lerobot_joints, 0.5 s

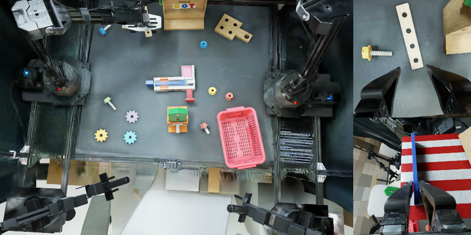R joints -61 18 -12 -108 -91 143, 270 -74 322, -51 80 -31, 58 5 -81, 8. L joints 29 13 22 26 49 -82, 249 149 54, 37 2 -93, 6 -100 0, 48. Camera -311 -21 1048, 18 1 -98, 6 -100 0
{"right_j1.pos": -60.9, "right_j2.pos": 17.7, "right_j3.pos": -12.2, "right_j4.pos": -107.7, "right_j5.pos": -90.8, "right_j6.pos": 142.7, "right_grip.pos": 14, "left_j1.pos": 28.7, "left_j2.pos": 12.8, "left_j3.pos": 21.9, "left_j4.pos": 26.5, "left_j5.pos": 48.6, "left_j6.pos": -81.8, "left_grip.pos": 81}

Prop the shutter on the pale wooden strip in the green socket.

{"right_j1.pos": -60.9, "right_j2.pos": 17.8, "right_j3.pos": -12.2, "right_j4.pos": -107.6, "right_j5.pos": -90.8, "right_j6.pos": 142.7, "right_grip.pos": 0, "left_j1.pos": 31.0, "left_j2.pos": 20.0, "left_j3.pos": 16.0, "left_j4.pos": 31.2, "left_j5.pos": 51.0, "left_j6.pos": -93.5, "left_grip.pos": 79}
